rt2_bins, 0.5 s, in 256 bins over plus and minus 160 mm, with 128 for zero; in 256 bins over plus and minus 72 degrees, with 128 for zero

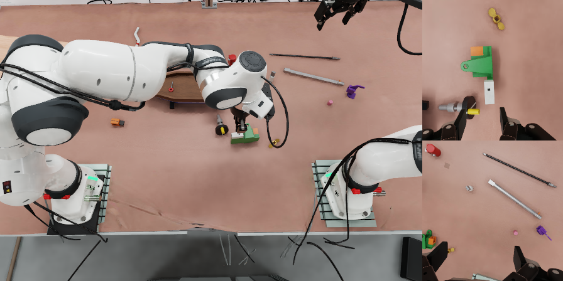R 433 -401 383, -1 -1 -100, 24 -97 0, 88. L 186 -97 166, -1 1 -100, -100 -8 1, 49. Camera -225 8 1027, 37 -1 -93, -2 -100 0

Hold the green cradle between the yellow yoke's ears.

0 128 128 128 128 128 128 0 125 125 110 128 128 128 115
